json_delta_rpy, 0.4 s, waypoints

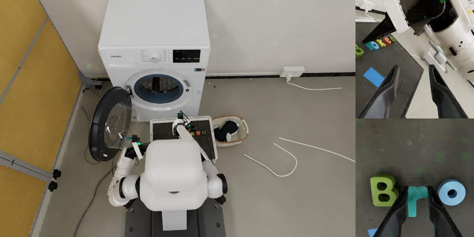R 357 -54 495, 31 2 -95, 5 -100 -1, 16. L 250 96 595, 41 -91 5, -67 -26 70, 25. Camera -132 -11 1608, 46 -2 -89, -3 -100 1

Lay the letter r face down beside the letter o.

{"right": {"position": {"x": 0.9, "y": -1.0, "z": -7.0}, "rotation": {"roll": -0.2, "pitch": 0.1, "yaw": -0.7}, "grip": 0.26}, "left": {"position": {"x": 0.1, "y": 0.3, "z": 0.1}, "grip": 0.61}}
